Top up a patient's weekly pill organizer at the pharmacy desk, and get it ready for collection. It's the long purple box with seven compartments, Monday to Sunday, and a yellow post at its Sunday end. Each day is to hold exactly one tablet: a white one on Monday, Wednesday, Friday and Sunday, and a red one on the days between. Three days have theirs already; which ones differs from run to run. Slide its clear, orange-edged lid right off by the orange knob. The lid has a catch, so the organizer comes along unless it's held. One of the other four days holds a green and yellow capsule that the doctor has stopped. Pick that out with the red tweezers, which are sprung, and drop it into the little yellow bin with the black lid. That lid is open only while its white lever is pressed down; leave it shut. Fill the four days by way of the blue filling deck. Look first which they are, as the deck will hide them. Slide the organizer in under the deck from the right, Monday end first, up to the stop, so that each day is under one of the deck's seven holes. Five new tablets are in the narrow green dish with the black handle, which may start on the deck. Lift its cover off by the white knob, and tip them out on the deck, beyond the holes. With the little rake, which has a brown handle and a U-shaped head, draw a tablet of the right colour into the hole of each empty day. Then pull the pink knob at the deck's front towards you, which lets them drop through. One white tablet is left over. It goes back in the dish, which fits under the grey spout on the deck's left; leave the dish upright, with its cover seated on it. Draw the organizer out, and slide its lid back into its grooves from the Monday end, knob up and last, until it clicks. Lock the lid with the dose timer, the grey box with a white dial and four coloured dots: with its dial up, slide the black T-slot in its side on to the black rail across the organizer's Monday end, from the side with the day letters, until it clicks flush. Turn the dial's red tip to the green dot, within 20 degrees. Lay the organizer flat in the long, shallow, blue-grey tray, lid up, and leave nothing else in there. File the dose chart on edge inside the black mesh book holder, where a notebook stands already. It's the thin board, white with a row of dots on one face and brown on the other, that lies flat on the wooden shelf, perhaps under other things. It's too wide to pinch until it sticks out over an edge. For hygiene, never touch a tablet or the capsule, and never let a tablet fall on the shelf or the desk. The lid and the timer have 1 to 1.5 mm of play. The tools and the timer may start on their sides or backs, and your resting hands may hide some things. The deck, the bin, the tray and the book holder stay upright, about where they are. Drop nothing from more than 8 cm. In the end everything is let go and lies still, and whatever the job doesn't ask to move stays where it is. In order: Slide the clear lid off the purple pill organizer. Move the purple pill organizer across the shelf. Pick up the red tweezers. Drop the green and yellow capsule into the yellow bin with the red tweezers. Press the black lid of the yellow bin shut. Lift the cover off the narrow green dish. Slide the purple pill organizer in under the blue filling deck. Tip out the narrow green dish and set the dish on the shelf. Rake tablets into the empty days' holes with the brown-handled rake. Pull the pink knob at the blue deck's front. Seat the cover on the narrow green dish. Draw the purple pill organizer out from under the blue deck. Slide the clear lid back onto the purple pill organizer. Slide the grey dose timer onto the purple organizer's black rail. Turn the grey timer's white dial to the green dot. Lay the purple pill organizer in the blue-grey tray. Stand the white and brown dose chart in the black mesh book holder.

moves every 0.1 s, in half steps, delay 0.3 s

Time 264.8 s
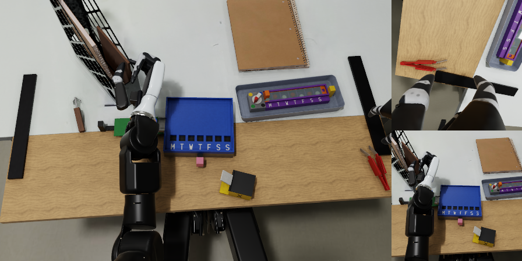C565 R604690342495599514462485592054e632612272 L457683379434513574575501566006e472694270

hold
hold
hold
L500504500
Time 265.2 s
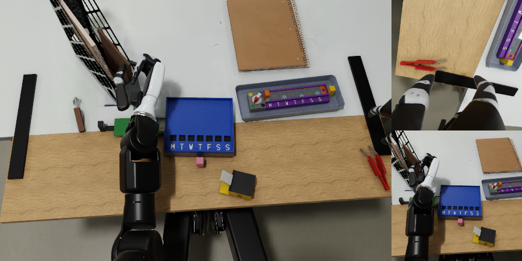C565 R604690342495599514462485592054e632612272 L457685380434515574575502566006e472693271

L500508498
L500506498500502500518
L500506498500502500518
L500504500500500500508
L500506500
